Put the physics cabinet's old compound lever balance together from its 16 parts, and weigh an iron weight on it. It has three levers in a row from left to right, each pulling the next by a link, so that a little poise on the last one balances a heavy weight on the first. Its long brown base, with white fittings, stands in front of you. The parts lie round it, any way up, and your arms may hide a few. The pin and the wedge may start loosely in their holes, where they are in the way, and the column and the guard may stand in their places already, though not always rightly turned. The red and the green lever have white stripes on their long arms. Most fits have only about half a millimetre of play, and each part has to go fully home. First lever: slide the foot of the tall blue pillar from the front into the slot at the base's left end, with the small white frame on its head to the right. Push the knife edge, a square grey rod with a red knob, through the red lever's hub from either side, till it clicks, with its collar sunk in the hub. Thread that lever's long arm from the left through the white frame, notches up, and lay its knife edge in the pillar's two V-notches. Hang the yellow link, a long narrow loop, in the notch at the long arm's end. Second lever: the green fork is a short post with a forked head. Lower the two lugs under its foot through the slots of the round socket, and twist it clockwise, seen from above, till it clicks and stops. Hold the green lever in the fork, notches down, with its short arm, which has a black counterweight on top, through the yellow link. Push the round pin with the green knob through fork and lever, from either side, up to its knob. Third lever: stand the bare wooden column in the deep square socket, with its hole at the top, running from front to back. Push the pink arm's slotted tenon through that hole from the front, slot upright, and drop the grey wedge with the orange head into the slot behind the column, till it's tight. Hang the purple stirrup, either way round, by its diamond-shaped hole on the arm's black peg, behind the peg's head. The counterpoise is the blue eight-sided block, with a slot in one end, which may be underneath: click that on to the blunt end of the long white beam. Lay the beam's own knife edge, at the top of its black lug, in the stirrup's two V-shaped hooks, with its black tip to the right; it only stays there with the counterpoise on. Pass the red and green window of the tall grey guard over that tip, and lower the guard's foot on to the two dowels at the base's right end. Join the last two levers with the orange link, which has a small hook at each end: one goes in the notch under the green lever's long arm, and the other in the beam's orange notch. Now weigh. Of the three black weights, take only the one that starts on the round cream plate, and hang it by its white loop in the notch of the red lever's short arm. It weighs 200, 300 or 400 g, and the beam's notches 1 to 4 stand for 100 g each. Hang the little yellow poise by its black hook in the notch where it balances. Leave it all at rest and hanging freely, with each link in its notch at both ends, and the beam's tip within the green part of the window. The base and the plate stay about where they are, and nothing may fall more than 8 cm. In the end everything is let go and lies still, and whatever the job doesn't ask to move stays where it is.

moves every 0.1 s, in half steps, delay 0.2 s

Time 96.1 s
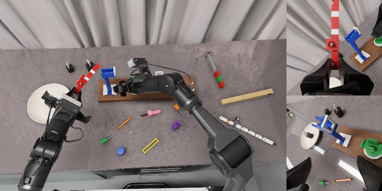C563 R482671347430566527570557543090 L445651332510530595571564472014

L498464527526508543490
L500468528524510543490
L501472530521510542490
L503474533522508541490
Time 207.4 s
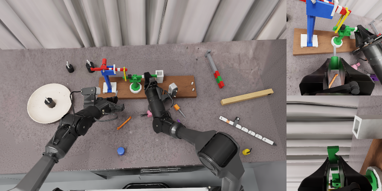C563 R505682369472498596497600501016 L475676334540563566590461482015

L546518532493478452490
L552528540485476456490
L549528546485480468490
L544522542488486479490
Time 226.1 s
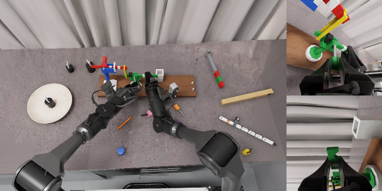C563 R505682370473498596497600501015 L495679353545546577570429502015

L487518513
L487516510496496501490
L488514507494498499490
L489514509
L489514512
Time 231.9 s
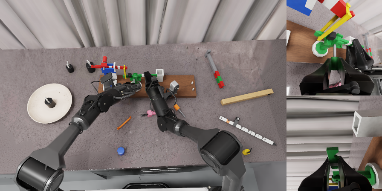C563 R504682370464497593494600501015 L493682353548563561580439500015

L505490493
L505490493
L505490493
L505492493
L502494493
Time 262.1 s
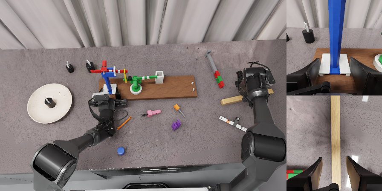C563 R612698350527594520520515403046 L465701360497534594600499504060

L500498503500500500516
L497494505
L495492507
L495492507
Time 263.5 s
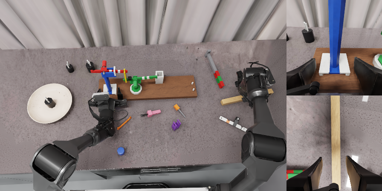C563 R612698350527594520520515403046 L465701360497534594600499504077

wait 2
R503514500496500501500
R507530502491500502500
R507526502492500503500
R507526502492500503500
R507520505494500502500
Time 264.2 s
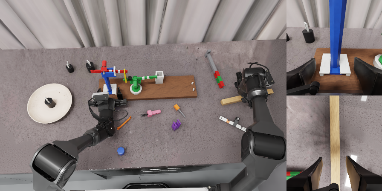C563 R613701350526595517520512403046 L465701360497534594600499504077

R507520505494500502500
R505512503
R504508502497500502500
R504506502497500502500
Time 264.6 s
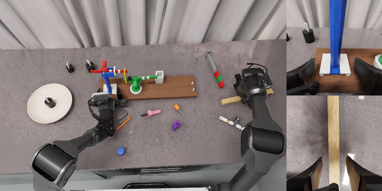C563 R614705350525596513520508402046 L465701360497534594600499504077

R504510502
R504512502495500504500
R504512502
R501508502
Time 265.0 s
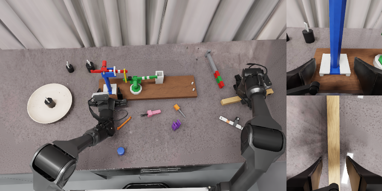C563 R615708350524597511520506402046 L465701360497534594600499504077

R501500502
R501496502
R500494500
R500494500
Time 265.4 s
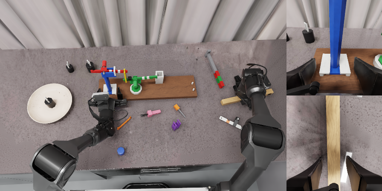C563 R615710350523597510520505402046 L465701360497534594600499504077

R498494501
R498494501
R500494503
R500496500
hold
R500500500498500501460
R500500500500500500460
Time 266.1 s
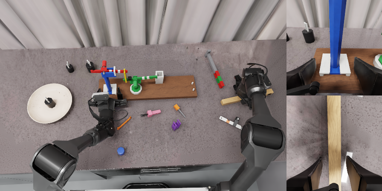C563 R615709351523597510520505402046 L465701360497534594600499504077

R500500500500500500468
R500502500499500498479
R500502497499500498479
R499502498500500500479
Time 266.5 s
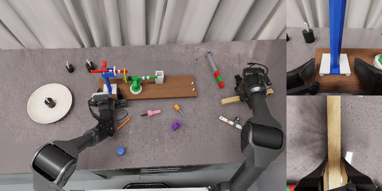C563 R615709351522597510520505402022 L465701360497534594600499504077

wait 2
R499486498502500499490
R499472498506500498490
R499458498509500495490
R498446501513500494490
R498456501512500496490
R500472503508500497490
R500486503
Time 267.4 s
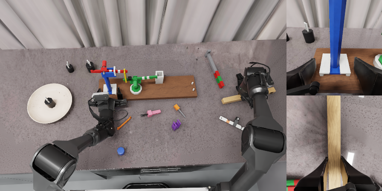C563 R615704351523596513520509402022 L465701360497534594600499504077

R500490503
R501490504
R501490504
R501492504
R500492503
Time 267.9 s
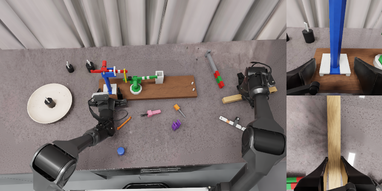C563 R615703350524596514519510402022 L465701360497534594600499504077

R500494503
R500496503
hold
hold
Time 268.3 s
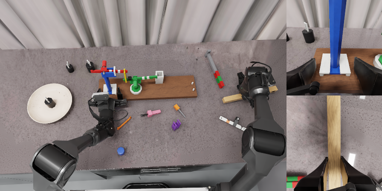C563 R615702350524596515520510402022 L465701360497534594600499504077

R480492501504492502490 L502496480
R460482498507486505490 L503492462
R438472496512478508490 L505490448
R422470495516472513490 L502490445
R425474496514474514490 L501492453
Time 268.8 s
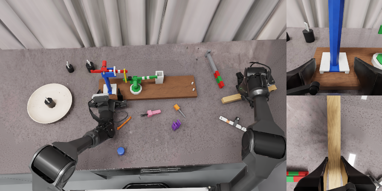C563 R612700350523596517523512403022 L465700357497534594600499503077

R421476497516472513490 L498490466500502500462
R418476496516470513490 L497486474502504499462
R422478498516472513490 L497486480502504499476
R418478499518470514490 L501484482502506499495
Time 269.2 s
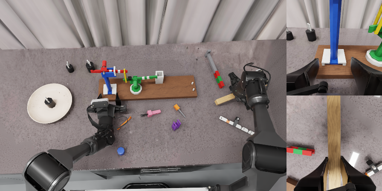C563 R601694348515595527535520409022 L465698351497533595600499503055

R413478500520470515490 L504484482502508499500
R420480502518472514490 L504488482500508497500
R417480502518470514490 L505490481500510497500
R413478503520468515490 L507492479499510496500
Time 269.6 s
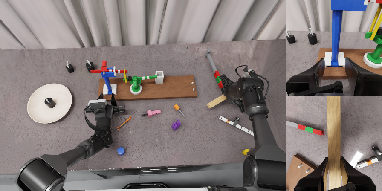C563 R589689345505593536548530417022 L465693349499529596600497501040

R423482505518472514490 L506494482498508497500
R418480506520472515490 L506494482498510497500
R414478507522470515490 L508494481498510497500
R423482510518474514490 L506498482498510497500
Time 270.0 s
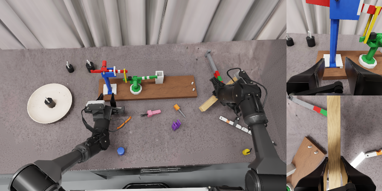C563 R577686343494590543559538429022 L466690347504527596600495497040

R419478511521472514490 L509498483498510497500
R413474510522468515490 L509496480498510497500
R427478512521474514490 L509500483496508498500
R422474511521472514490 L511498481495510497500
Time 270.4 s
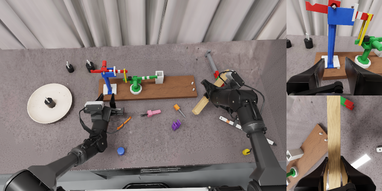C563 R566682342484586549568546442022 L467687345509526596599493493040

R416472513524470514490 L514498479495512497500
R427476514520476512490 L511502481495510497500
R424472514521474514490 L512500480495510497500
R417468512524470514490 L515496478495512494500
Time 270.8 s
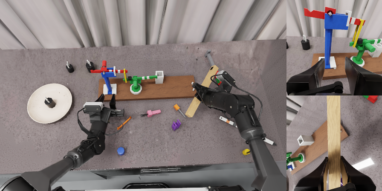C563 R556678340472580552575552459022 L468684343514525596599491488040

R433472515521478514490 L514500479495510497500
R427468514521476514490 L522492470493516495500
R419462513524472514490 L530484461491522492500
R434468514521478514490 L528490468492520493500
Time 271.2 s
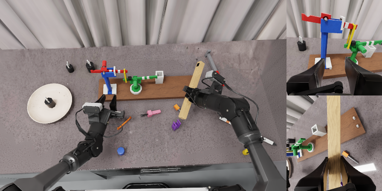C563 R546675339462575554579557476022 L470680340519524595598487483040

R436464515521480514490 L536486461489524493500
R433462512521480514490 L541478452488528492500
R436464513521480514490 L541476452485528491500
R433460512522480515490 L542470454485528491500
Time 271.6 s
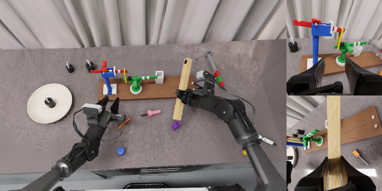C563 R537672338453570553581559494022 L474675335531524592594482472040

R436458513522480515490 L538468457484524492500
R442458513521482514490 L533472461484522492500
R451462516517488515490 L526482469486516496500
R455462518517490515490 L521490478486512496500
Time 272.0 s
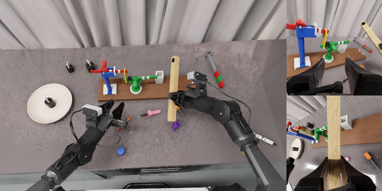C563 R528668337444565551580559511022 L480668327546527585588476460040

R458464518515492516490 L516494485488510497500
R461466518515494516490 L516494488488508497500
R465468517512496516490 L513496490489506499500
R469468519510498515490 L511498491490504497500
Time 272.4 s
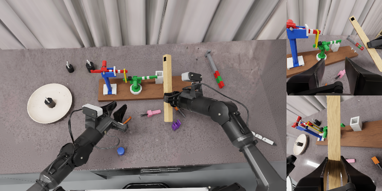C563 R523665335439561550578558523022 L483664323552529580585473455040

R469470519510498515490 L509500493490504497500
R469470519510498515490 L509500493489504496500
R469470519510498515490 L511500494489504496500
R475474520505502516490 L509502495490502497500
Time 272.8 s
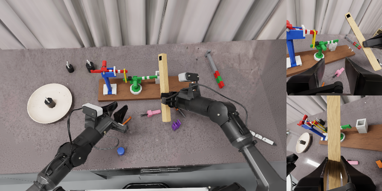C563 R520664335436559550576558529022 L484662321554530578584472453040

R480478523504504515490 L507506499490502497500
R483480524502506516490 L506508501492500496500
R484480525502506516490 L506510501493500498500
R486480524502506516490 L506510501493500498500
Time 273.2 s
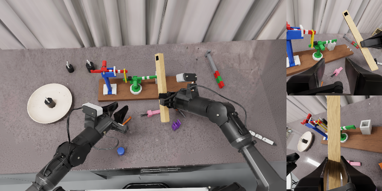C563 R518663334435558549575557533022 L484661321556531577583472452040

R486482524501506514490 L506510501493500498500
R488486520500506513490 L506508501493500498500
R491492515499504508490 L506508501
R495496507498502507490 L504506502
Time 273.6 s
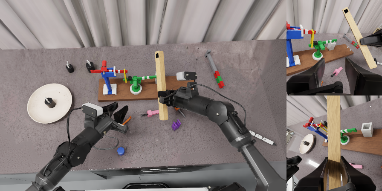C563 R517661336434555551574559533022 L484661321556532577583471452040

R496498501 L504506502
L503504500
hold
hold
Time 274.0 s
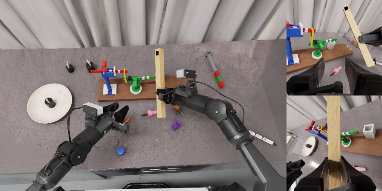C563 R516660337432553551572562531022 L485662321556533576583469453040

R477484490512488498490 L504490492498504501500
R455470482523476500490 L509478485494506499500
R439458474531470501490 L509470480492508499500
R432454469534466501490 L507464479492508499500
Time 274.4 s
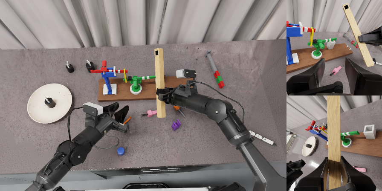C563 R515659337431551551571561535022 L485661320556534575582468453040

R434452468534468501490 L504462479492506499500
R435450467535468503490 L502460480493506498500
R439450464535468503490 L499460483492504496500
R442450462535470503490 L499460486493502498500
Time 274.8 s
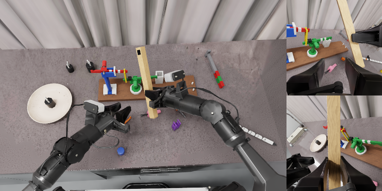C563 R504652333422542546562552558022 L487657318560538571580466451040

R451456464531474504490 L497460487492502496500
R460462468525478503490 L494462489492500496500
R473476476515486503490 L495464491492500499500
R486488483507492502490 L497464492490500497500
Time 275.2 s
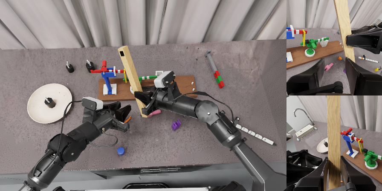C563 R495644329415532541551540576022 L488651316561541568579464451040

R493496488 L496466495490498497500
R496500488 L496472498490498497500
R496500488496494501490 L496474501490496497500
R496500488496494501490 L495472504490496497500
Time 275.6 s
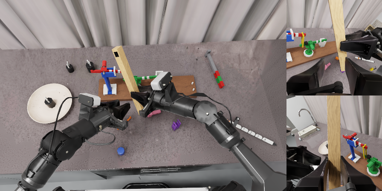C563 R492642328413529541549535580022 L487644315562543566579461452040

R494502487496494501490 L495470507490496497500
R497502490 L495470507489496499500
R498500491 L495470509488494497500
R499500496 L495470509488494497500
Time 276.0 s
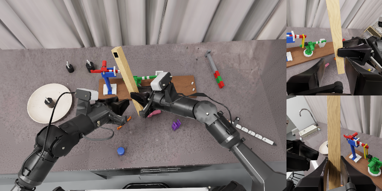C563 R492642327413529539548536580022 L487639316561545565579459455040

L496468514489494496500
L494466515489492496500
L495466519489492496500
L494468518489492496500
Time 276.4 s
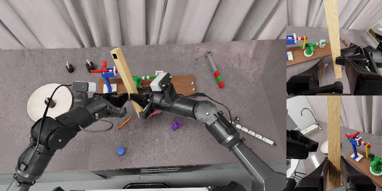C563 R492642326412529538547537580022 L486633318560548564580455460040

L494476515491494495500
L496480514492494496500
L497484512495494497500
L497484510493496495500
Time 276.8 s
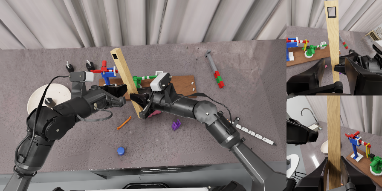C563 R492642326412529537547537580022 L486628321558551564581453465040

L496486508496496495500
L496486508496496495500
L499484506496496495500
L498486504496496495500
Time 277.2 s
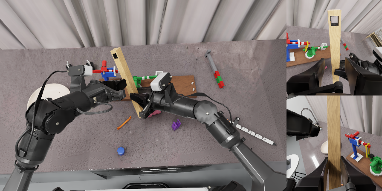C563 R492642326412529538547537580022 L485626324556552565581451468040

L497492500
L496496498
L498496497
L498496497
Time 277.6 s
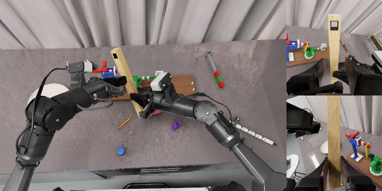C563 R492642326412529538547537580022 L486624325556552565581449471040

L498496497
L498496497
L498496497
L499498496
L499498496
L500498497
L500498497
L500498497
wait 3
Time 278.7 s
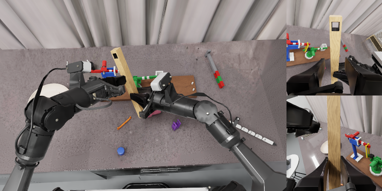C563 R492642326412529538547537580022 L485624325556552565581449471040

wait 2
L510510510
L518516519
L523520525
L520520522
L519520524
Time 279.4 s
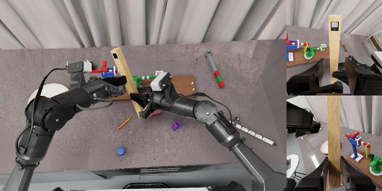C563 R492642326412529538547537580022 L486624325556551565581448471040

L517518522
L516516520
L516516520
L516516520
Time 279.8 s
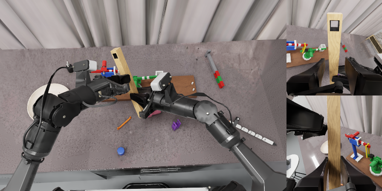C563 R492642326412529538547537580022 L488626328557551565580448471040

L516516520
L514516517
L508512514
L505508509
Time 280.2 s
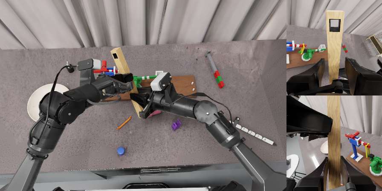C563 R492642326412529538547537580022 L490628330557551564580448471040

L503504508
L505504506
L505504506
L504504505
L502502503
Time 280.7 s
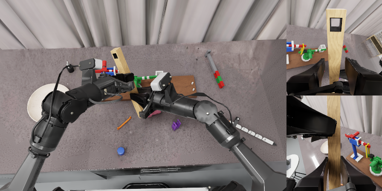C563 R492642326412529538547537580022 L491629331556552565581448471040

hold
L500500500500500500460
L500500500500500500460
L500500500500500500475
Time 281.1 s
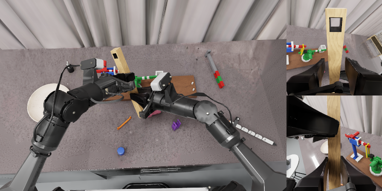C563 R492642326412529538547537580022 L491629331556552565581449471033

L500500500500500500479
L500500500500500500479
L500500500500500500479
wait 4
R500500500500500500514
R499500498500500500514
R500500500500500500512
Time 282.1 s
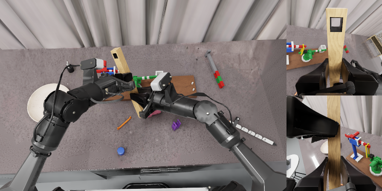C563 R492642326412529538547537580022 L491630331556552565581449471022

hold
L499496498
L499496498
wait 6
R517498492
R527494486
R534494481
